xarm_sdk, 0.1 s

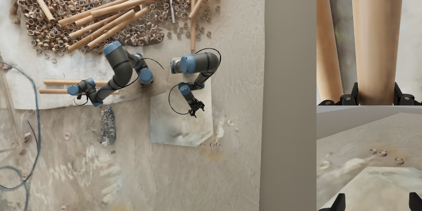R -450 -164 177, -84 -37 -40, -40 91 0, 88. L 21 828 78, 6 22 -97, -96 26 0, 46. Camera -193 258 1477, -6 -6 -100, -25 -96 7
right.set_servo_cartesian([-450.2, -164.2, 177.0, -179.7, -66.4, -156.4])
right.set_gripper_position(849)
left.set_servo_cartesian([20.7, 827.7, 78.2, 179.7, 13.2, -105.4])
left.set_gripper_position(449)

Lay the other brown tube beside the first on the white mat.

right.set_gripper_position(848)
left.set_servo_cartesian([20.6, 827.5, 18.1, 179.8, 13.1, -105.4])
left.set_gripper_position(215)
